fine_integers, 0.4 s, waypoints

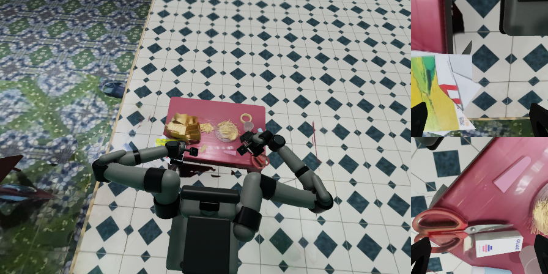R 364 -206 177, 3 16 -99, 74 66 13, 89. L 305 176 129, 0 1 -100, -100 3 0, 89. Camera -152 16 1259, 47 1 -88, 6 -100 2
36383,-20614,17702,-12548,-28245,-2455,8949,30459,17583,12880,-21856,22544,101,8910

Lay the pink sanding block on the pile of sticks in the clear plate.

40864,-19656,14038,-17400,-24327,-4381,8935,30282,17527,12795,-21851,22546,91,8910
